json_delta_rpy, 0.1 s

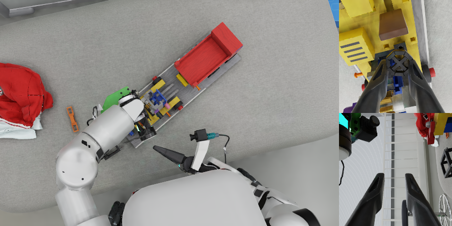R 203 28 101, 62 78 7, -2 10 -99, 19. L 318 63 86, 12 -6 -99, 96 24 11, 19. Camera 204 9 1023, 9 -3 -100, -22 -97 1

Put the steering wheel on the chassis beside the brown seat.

{"right": {"position": {"x": 5.8, "y": -3.5, "z": -1.6}, "rotation": {"roll": -4.4, "pitch": -1.3, "yaw": -2.3}, "grip": 0.49}, "left": {"grip": 0.00}}
